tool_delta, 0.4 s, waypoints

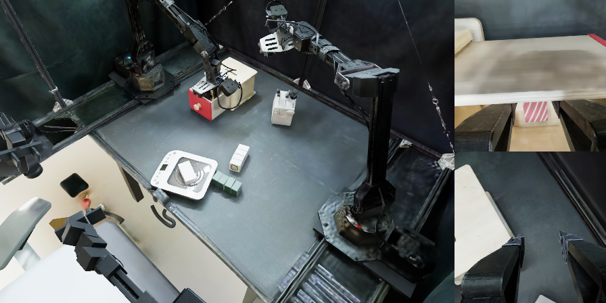R 164 602 965, -23 73 65, 94 -1 34, 31. L -52 756 863, 3 100 -2, -66 1 -75, 26. Camera 794, 1 77 63, 100 -1 0

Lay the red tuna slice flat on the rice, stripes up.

R500500500500500500499 L496499510501499500501
